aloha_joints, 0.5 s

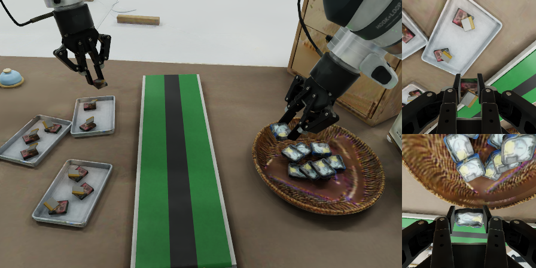R joints -10 0 16 -128 30 123 67, 499 -218 109, -6 42 -91, -98 -20 -3, 42. L joints -11 31 0 -79 -13 103 -49, 662 222 118, -15 -19 -97, 69 -72 3, 25. Camera 6 -17 516, 75 -3 -66, -1 -100 3
[-0.195, 0.536, -0.005, -1.374, -0.231, 1.790, -0.863, 0.28, -0.170, 0.005, 0.274, -2.240, 0.529, 2.153, 1.177, 0.48]

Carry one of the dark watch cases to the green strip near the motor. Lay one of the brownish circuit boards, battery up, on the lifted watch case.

[-0.284, 0.274, 0.001, -1.719, -0.268, 1.915, -1.176, 0.00, -0.106, -0.014, 0.341, -2.261, 0.560, 2.202, 1.339, 0.01]
